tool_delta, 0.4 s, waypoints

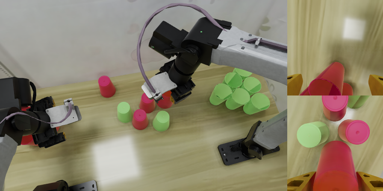R 76 566 249, -20 97 -10, -55 -3 84, 45. L -264 596 164, 7 95 30, 35 26 -90, 77. Camera 713, 0 92 38, 100 0 0

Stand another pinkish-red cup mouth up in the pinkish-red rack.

R505499469470544542490 L588561508511562455511
